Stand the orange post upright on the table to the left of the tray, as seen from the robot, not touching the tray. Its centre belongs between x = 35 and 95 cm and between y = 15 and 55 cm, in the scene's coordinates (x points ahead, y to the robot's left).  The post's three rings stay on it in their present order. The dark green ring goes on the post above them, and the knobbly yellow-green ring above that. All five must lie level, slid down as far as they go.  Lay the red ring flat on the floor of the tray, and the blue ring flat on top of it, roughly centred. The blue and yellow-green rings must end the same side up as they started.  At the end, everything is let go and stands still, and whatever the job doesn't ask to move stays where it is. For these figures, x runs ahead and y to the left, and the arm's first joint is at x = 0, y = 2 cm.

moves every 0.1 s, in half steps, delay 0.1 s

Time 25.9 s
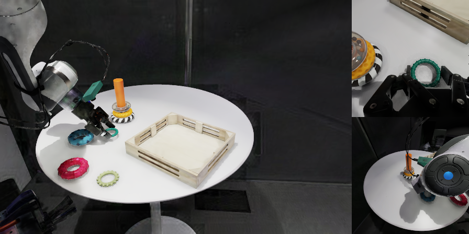C529 R436627448565576503502502400065e401489369

R500310517496504501490
R500310523494506500490
R502318530492508499490
R501328540491508501490
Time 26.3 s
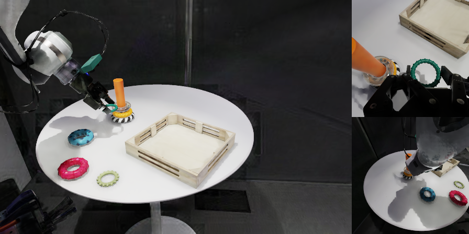C529 R437599456565576503500504400065e398478360

R504352561491508501490
R505374578490508503490
R507420596490510503490
R506458612492512506490
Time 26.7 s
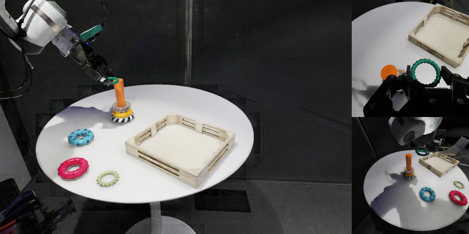C529 R440578465566575502498504400065e396476358

R502510609491510507490
R499544599491510507490
R496558573489508507490
R495554551489506507490
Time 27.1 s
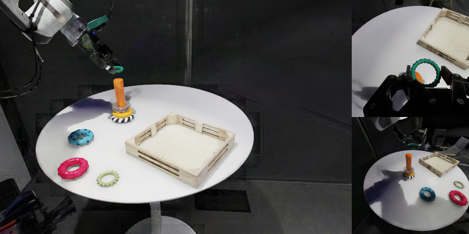C529 R442575480566575500495504400065e398485367

R494532530490504505490
R493512514492504504490
R493498502493502502490
R491494495493502502490
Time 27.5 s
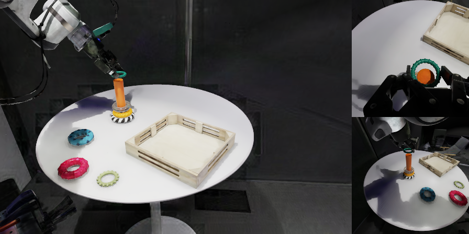C529 R442582485565576498493503400065e398493373

R490494492491502501490
R489496490491502501490
R488500492492502504490
R491502495
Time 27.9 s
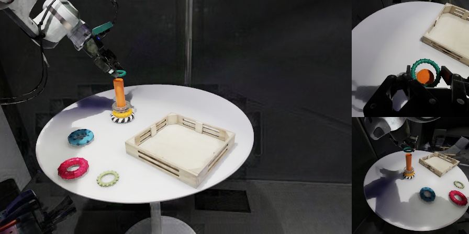C529 R442581485565576497493501400065e398494373

R497504497
hold
R503502499
hold
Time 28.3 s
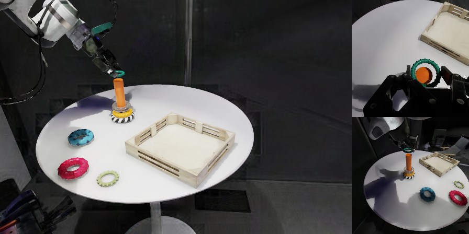C529 R441581485564577495493499400065e397494374

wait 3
R498508499
R499516497
R497526497
R499534497
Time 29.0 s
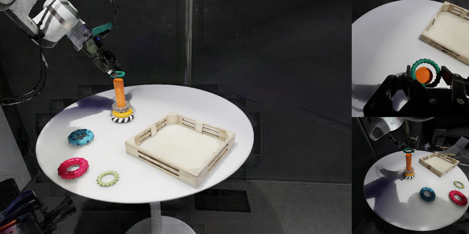C529 R441582485564577494492499400065e397495374

R498538499
R499540502
R499544504
R500550506507500498490
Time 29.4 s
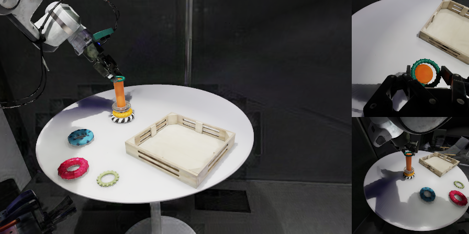C529 R441587483563577492492497400065e398496375

R501564509508500496490
R501576509508498496490
R503584510508498496490
R502586511508498496490
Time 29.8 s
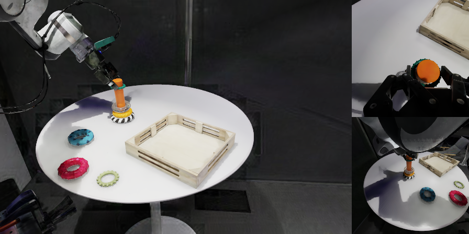C529 R440596483562578492492496400065e398500377

R504582512508498494490
R504578514508498494490
R505562517508498494490
R504550518508498494490
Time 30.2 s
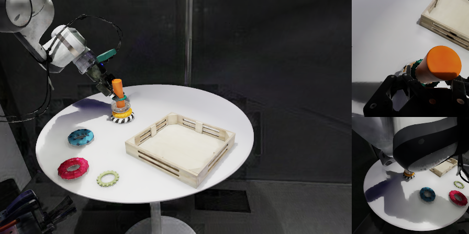C529 R440609482562578491491496400065e399506379

R504534518508496494490
R504526518508496494490
R503516516508498494490
R503510516508498496490
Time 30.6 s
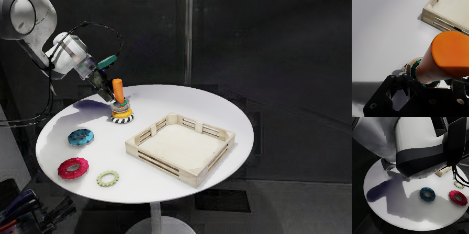C529 R440614482562578492492496400065e399509381

R504506514508498496490
R504504514508498496490
R502504513508498496490
R502504513508498496490
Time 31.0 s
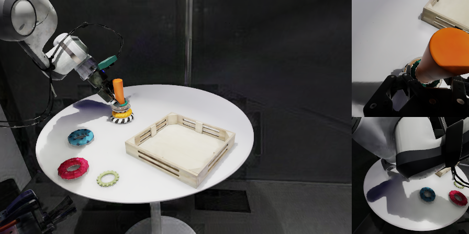C529 R440614483563578492491496400065e399509381

R502504511508498496490
R502504507
R501504503
hold
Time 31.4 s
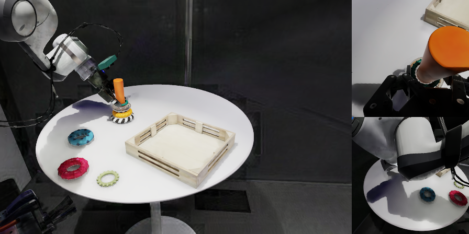C529 R441614485564577495492500400065e399510381

R499504497
R498504495
R498504495
R498504495
R498504495
R498504495
R498504495
R498504495497500501524
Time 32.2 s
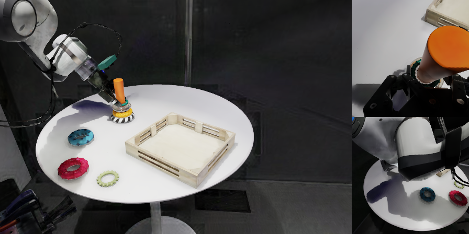C529 R441614485564576495492500400065e399510381

R498502495497500501524
R498502495497500501524
R501498496500500500515
R493480502500500500507
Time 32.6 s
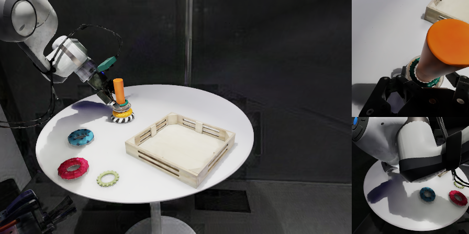C529 R440616484564577495493500400085e398510381

R483464505
R468446506
R454430505
R437410497
